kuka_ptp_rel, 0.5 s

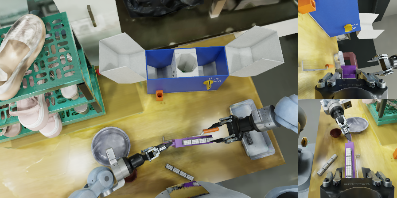R joints -125 12 68 124 34 -10 -52, 242 -189 200, 4 69 -72, 99 -12 -6, 46. L joints 59 -36 25 -105 -95 16 28, 258 -34 135, 22 -96 -14, -19 -19 96, 30. Camera 170 71 1178, 26 -7 -96, -26 -97 0

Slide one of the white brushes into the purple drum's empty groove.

R: PTP_REL {A1 0.57, A2 6.10, A3 8.33, A4 -0.28, A5 -0.93, A6 -1.65, A7 -10.77}
R: GRIP(46.5)
L: PTP_REL {A1 0.70, A2 4.48, A3 -0.44, A4 -5.99, A5 9.87, A6 -6.60, A7 -3.29}
L: GRIP(0.0)
